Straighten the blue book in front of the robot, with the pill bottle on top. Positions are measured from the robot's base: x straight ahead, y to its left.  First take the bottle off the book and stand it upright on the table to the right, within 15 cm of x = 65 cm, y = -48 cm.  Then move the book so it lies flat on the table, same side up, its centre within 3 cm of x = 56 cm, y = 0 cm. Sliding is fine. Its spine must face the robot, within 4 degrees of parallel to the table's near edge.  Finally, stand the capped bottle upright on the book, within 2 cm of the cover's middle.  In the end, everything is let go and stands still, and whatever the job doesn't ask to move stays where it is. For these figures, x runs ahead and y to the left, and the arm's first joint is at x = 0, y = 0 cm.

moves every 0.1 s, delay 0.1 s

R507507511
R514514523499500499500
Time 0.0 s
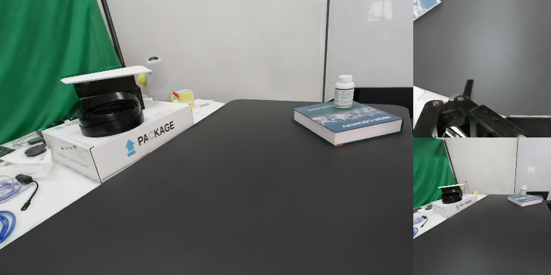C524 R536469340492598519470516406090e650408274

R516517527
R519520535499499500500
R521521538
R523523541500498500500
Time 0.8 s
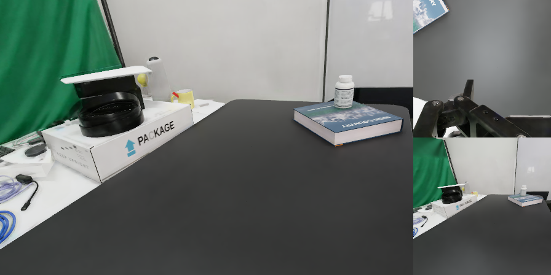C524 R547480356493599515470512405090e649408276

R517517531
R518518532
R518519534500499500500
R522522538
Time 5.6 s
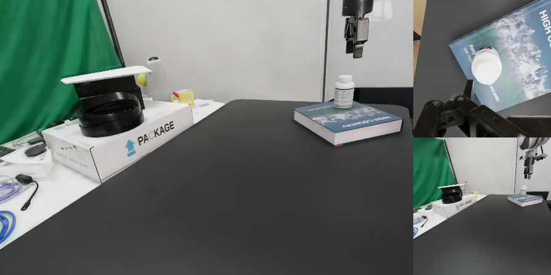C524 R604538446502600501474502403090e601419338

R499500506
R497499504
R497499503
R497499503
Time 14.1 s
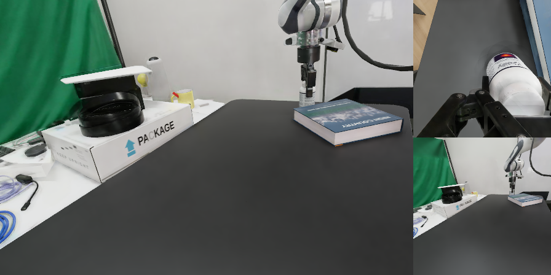C524 R583573479500600499484499401057e596465368

R499514505
R499508505501500500533
R499505504502500500533
R500505503501500500533
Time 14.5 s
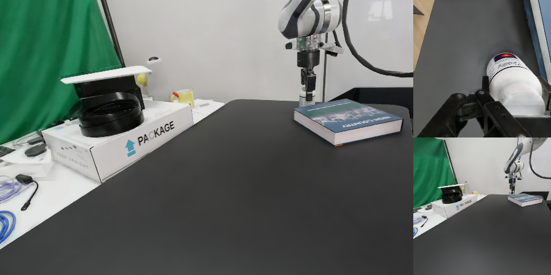C524 R583575480500600499484499401063e597468369

R500505502501500500527
R500504502501500500517
R500503502501500500508
R499503502
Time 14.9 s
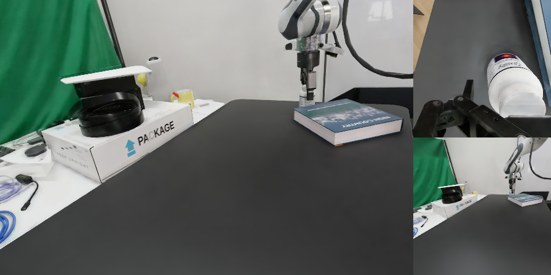C524 R583576480500600499484499401090e597468369

R499503502
R500503501
R500503501
R500503501
R500503501
R500503501
R500487501
R500470501
R501448500
R501430497
R515429482499498501500
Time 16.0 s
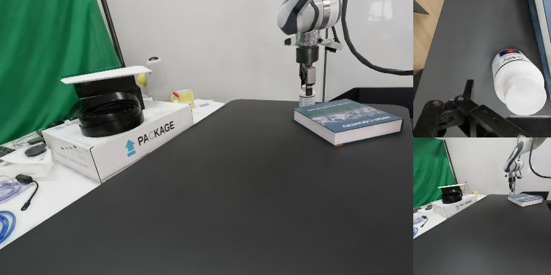C524 R583567483500600501484501401090e597463368

R528435468498495500500
R539460456498493500500
R543481447497491500500
R543496444498491501500
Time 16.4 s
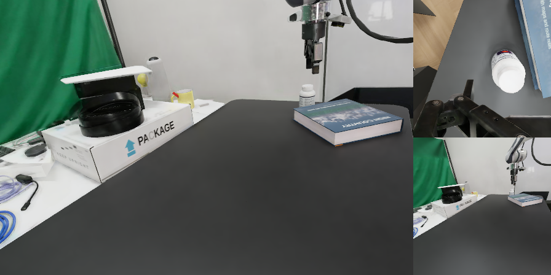C524 R590551479501600501488501401090e599450364

R531502454498493501500
R531503455499492501500
R531501456500491501500
R536500453500491501500
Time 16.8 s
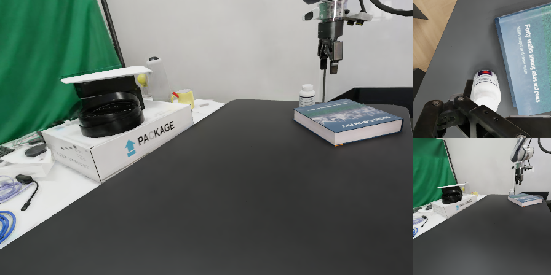C524 R599553470501600499495499400090e602441360

R528497460500493501500
R530496459501493501500
R531496458501492501500
R536498454501491501500
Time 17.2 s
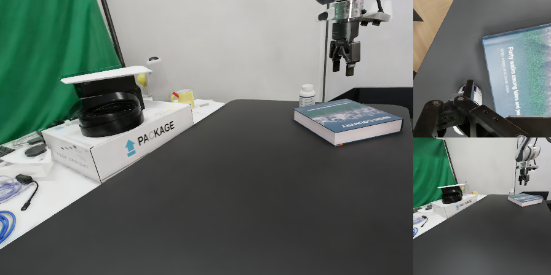C524 R608555462501600499501499400090e604435356

R528497461501493502500
R530497459501493502500
R530496459501492502500
R531497458501492501500
